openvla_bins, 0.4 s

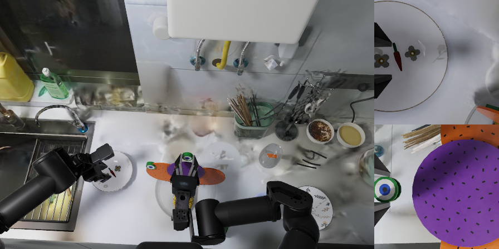R 0 120 1070, 10 -81 58, -99 -10 3, 35. L -323 190 1234, 32 27 91, 43 81 -40, 39. Camera 1252, 2 -45 -89

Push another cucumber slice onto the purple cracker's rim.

127 131 132 128 128 128 0 128 128 128 128 128 128 90
